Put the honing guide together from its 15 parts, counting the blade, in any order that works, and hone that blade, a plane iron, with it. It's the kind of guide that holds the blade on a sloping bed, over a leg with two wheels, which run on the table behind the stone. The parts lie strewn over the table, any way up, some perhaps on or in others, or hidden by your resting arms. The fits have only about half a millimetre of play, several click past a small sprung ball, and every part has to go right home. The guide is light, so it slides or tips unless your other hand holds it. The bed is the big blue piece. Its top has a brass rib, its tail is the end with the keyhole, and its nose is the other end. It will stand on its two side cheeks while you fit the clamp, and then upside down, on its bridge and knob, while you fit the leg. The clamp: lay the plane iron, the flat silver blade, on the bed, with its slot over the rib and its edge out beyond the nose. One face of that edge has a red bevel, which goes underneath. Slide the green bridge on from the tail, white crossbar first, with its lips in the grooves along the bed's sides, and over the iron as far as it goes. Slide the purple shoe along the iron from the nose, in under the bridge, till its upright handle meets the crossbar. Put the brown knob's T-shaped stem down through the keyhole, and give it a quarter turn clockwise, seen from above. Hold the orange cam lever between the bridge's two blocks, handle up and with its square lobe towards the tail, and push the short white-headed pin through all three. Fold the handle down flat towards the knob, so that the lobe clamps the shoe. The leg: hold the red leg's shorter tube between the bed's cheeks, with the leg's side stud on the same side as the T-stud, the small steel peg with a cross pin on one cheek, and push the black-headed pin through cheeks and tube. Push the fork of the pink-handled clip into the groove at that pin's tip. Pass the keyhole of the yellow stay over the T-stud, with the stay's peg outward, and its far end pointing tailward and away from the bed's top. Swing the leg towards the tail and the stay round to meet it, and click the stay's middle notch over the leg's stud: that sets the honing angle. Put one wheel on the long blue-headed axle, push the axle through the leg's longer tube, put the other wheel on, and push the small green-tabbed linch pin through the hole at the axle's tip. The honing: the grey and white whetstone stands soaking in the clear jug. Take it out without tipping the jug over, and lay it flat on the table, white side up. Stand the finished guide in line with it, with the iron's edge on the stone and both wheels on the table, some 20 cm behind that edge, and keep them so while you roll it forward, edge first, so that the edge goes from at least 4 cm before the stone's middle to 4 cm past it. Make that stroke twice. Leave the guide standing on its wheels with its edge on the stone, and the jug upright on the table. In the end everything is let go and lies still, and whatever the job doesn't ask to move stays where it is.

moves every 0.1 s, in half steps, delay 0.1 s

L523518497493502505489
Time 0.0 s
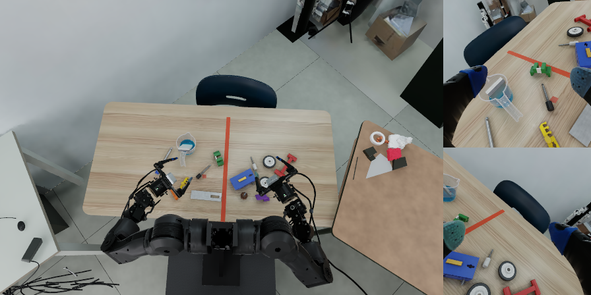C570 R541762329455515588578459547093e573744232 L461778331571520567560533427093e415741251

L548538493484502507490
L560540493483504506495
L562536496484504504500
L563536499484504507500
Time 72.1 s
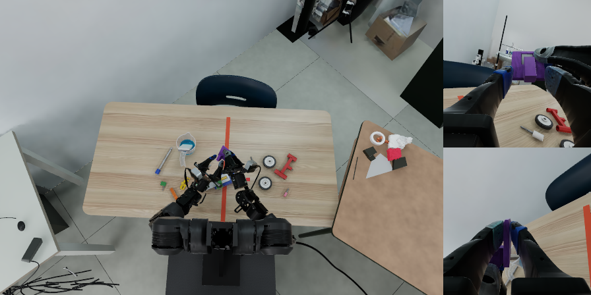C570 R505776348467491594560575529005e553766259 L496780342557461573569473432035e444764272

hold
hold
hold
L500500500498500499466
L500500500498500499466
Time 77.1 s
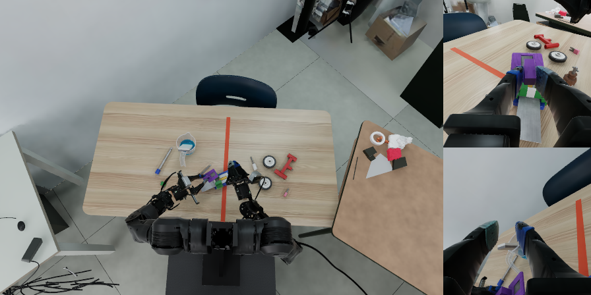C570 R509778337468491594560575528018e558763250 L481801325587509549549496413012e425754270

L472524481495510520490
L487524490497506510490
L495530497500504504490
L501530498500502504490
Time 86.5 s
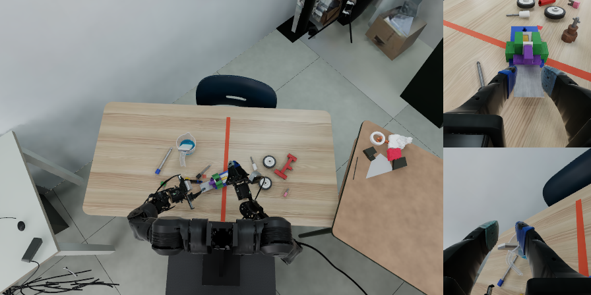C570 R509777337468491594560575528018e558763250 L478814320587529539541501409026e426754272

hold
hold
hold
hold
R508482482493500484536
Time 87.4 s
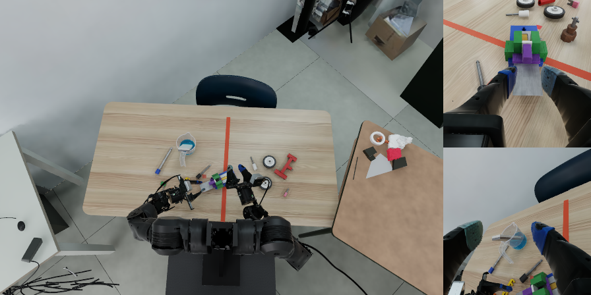C570 R512772330467504594574563523053e566758245 L478814320587530539541501409026e426754272

R523522448486498464500
R522542450484498463500
R521554452485500466500
R514542467489500480500
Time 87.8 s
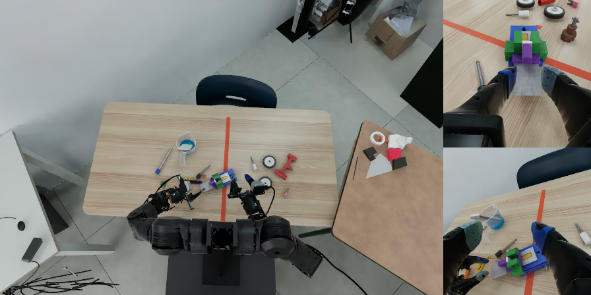C570 R516777321471520593588544518054e572752241 L478814320587530539541501409026e426754272

R512546470489500482500
R515558470491500476500
R517568466489500475500
R515570470490500478500e482504478
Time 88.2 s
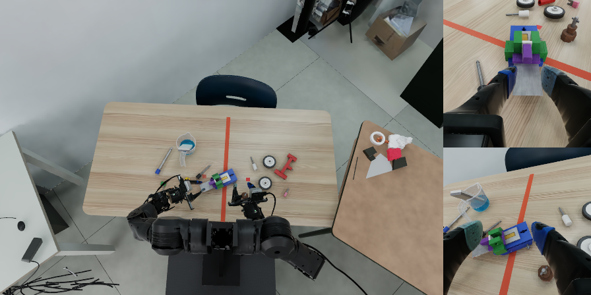C570 R519787315474531591594531516054e572750239 L478814320587530539541501409026e426754272

R514570471490500478500e476508477
R516574472489504480500
R510548483494502487500
R509548484495502488500
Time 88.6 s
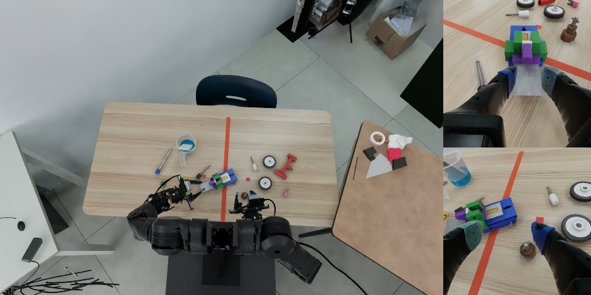C570 R522801309479540589597518515054e569751236 L478814320587530539541501409026e426754272

R510558483495500485500
R510570478491500483500
R507544488497500489500e474512490
R502536492498502492500e472512489
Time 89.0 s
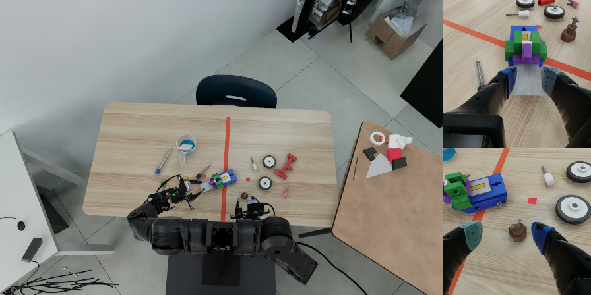C570 R524812305483546587598509515054e566754236 L478814320587530539541501409026e426754272

R507538492497504494500
R505538491497502494500
R504528498
R502520501499500497500
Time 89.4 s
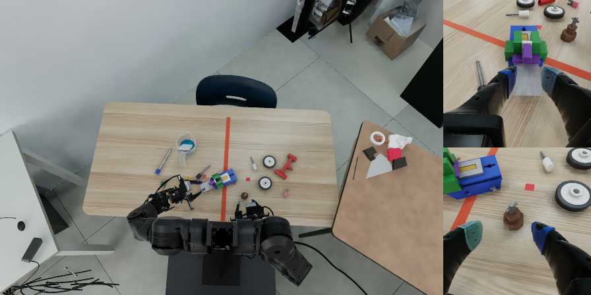C570 R525819303486548587599504514054e562756235 L478814320587530539541501409026e426754272

R503518499
R500514500499500497500
R500514500499500497500e482506494
R500514500499500497500e481506493
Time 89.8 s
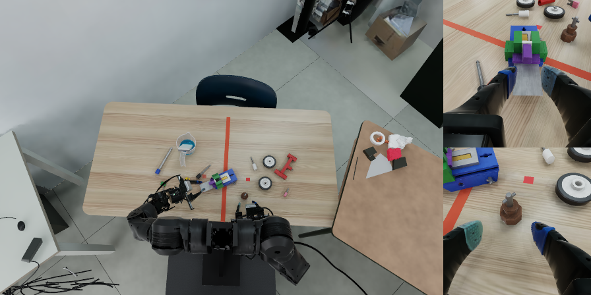C570 R525822303486549586599503515054e560757235 L478814320587530539541501409026e426754272

R505516499498504496500
R503512495
R500504500
hold
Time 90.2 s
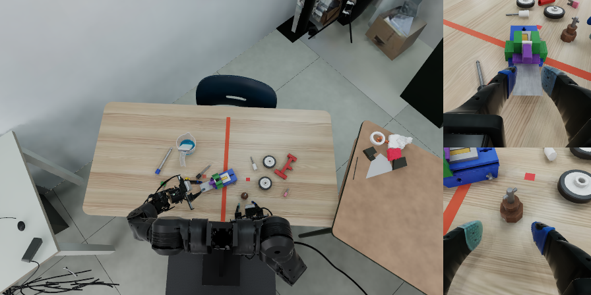C570 R525824302487549586599501514054e558758235 L478814320587530539541501409026e426754272

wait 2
R501504505
R503508511
R503508515
R501506519
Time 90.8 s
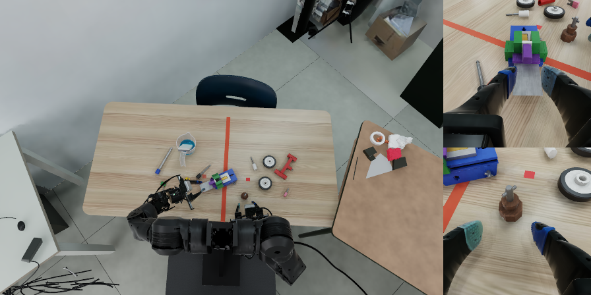C570 R525825303488550586599501514054e558758235 L478814320587530539541501409026e426754272

R499506518
R500508516500502500500
R500508516
R500508516
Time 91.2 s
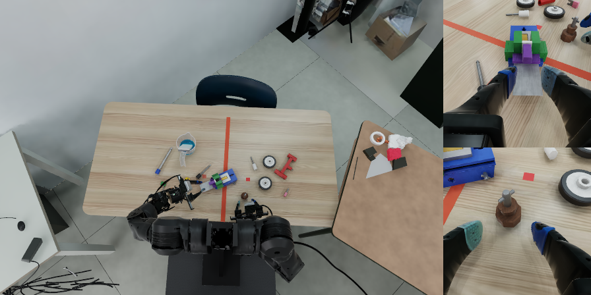C570 R525826306488550586599500514054e557760237 L478814320587530539541501409026e426754272

R499506518
R500506516500502500500
R499506518
R500508516
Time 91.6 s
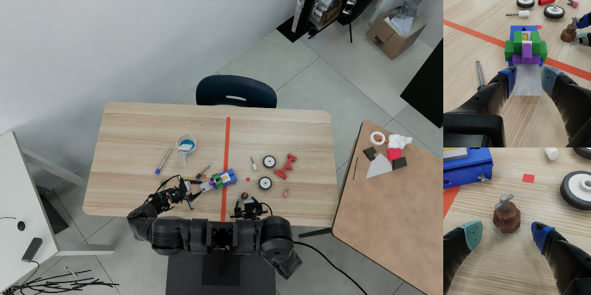C570 R525828308489550586599500513054e555761239 L478814320587530539541501409026e426754272

R500508516500502500500
R502508517
R499506518
R501506514
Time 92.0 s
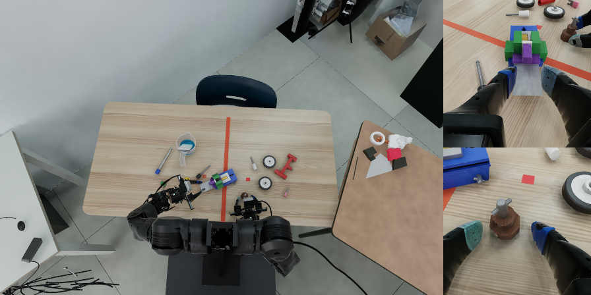C570 R525830311489550586599499513054e554762241 L478814320587530539541501409026e426754272

R499502509
R500500504
R500500504
R500500504
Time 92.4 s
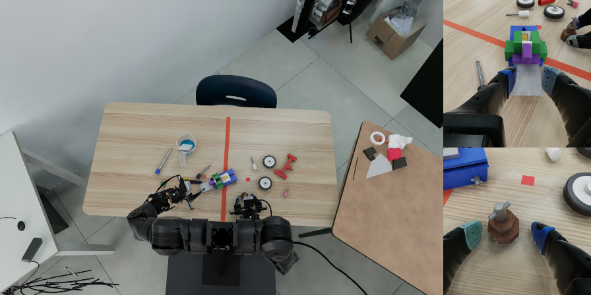C570 R525830312490550586599499513054e554763242 L478814320587530539541501409026e426754272

hold
R501498503500502500460
R502498501500502500460
R500500500500502500461
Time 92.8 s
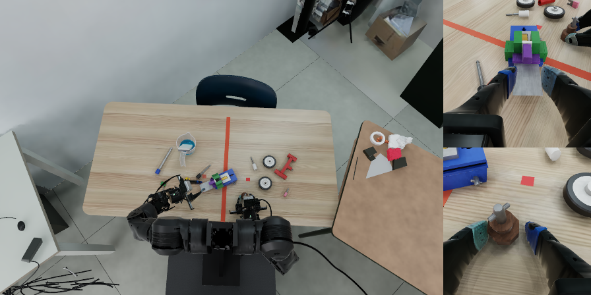C570 R525830312490550586599499512036e553763242 L478814320587530539541501409026e426754272

R500500500500500500470
R500500500500500500470
R500500500500500500470
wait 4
R501476498
R503452495499500497490
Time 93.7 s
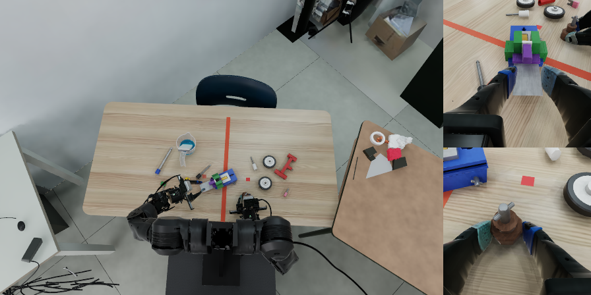C570 R525830312490551586599500512031e554763242 L478814320587530539541501409026e426754272

R505462496
R500488496
R500502496
hold
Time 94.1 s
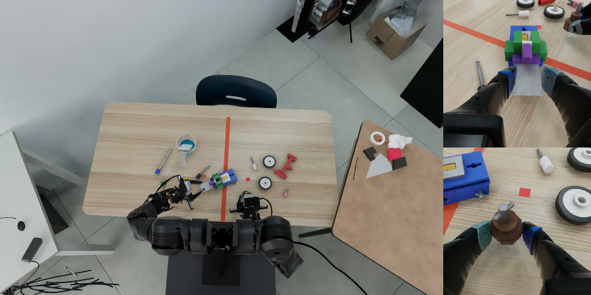C570 R526824313491550586599499511031e557761240 L478814320587530539541501409026e426754272

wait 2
R501500498499500502490e501500498
R503502502495504504490e500500500
R508506507490510506490e497502501
R508502514487516511490e493502500
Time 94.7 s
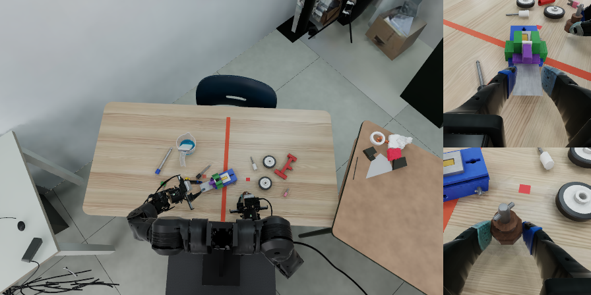C570 R526825312492553584600500510031e556761239 L478814320587530539541501409026e426754272

R508502518484520516490e490504501
R504500521481522521490e488504500
R500496521478524526490e486506501
R492490521477524533490e485506503
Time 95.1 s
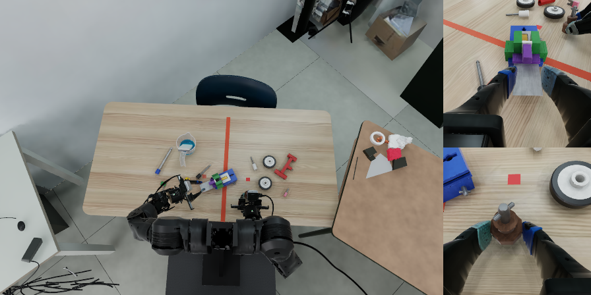C570 R528827313497565576599511495031e555761239 L478814320587530539541501409026e426754272

R485484522476522537490e483506502
R478478522477518540490e482508503
R469468521478516543490e482508503
R463458520479514545490e480506502
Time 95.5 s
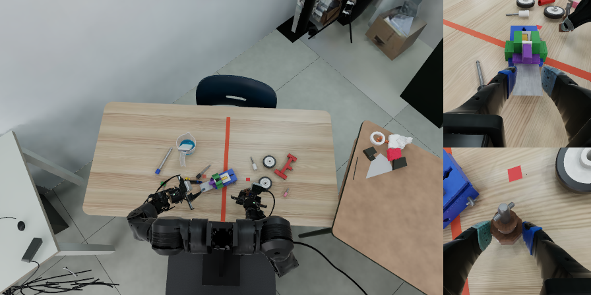C570 R525826315488578562592532477031e552762240 L478814320587530539541501409026e426754272

R457446519482510547490e480506502
R455436518485506549490e480506502
R454426515490500550490e480506502
R455418514494496547490e480506502
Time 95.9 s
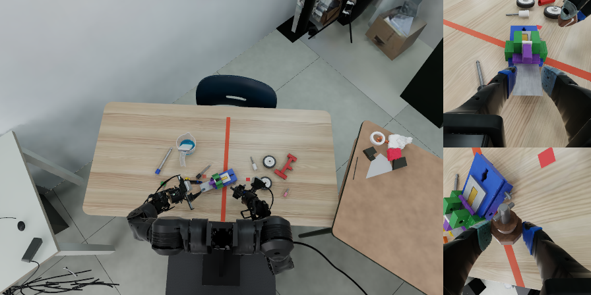C570 R516817316464579550575556465031e549763240 L478814320587530539541501409026e426754272

R459412511497494545490e482504503
R464410507498492543490e482504503
R469412501501490538490e482504503
R475414499505488535490e484504504
